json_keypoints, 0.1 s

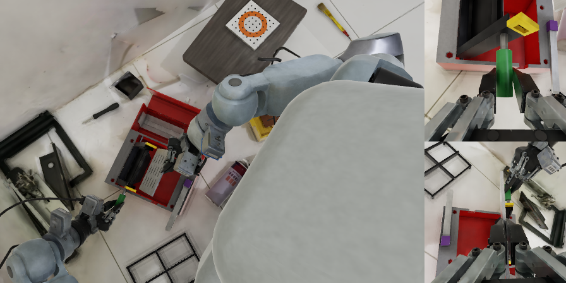R 274 19 327, 29 65 -70, 86 14 49, 4. L 358 163 184, -9 -59 -80, -96 -16 23, 19. Camera 113 39 1200, 11 -17 -98, -85 -53 0
{"right": {"points": [238.9, -59.7, 410.8, 263.3, 16.9, 320.9, 283.9, 20.3, 332.5]}, "left": {"points": [369.6, 232.9, 280.1, 339.7, 159.5, 188.0, 376.8, 165.6, 179.1]}}

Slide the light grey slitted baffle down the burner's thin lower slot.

{"right": {"points": [244.6, -57.0, 403.0, 271.5, 19.8, 314.3, 288.7, 22.6, 324.1]}, "left": {"points": [369.7, 232.9, 280.0, 348.6, 161.0, 185.8, 367.8, 164.1, 181.2]}}
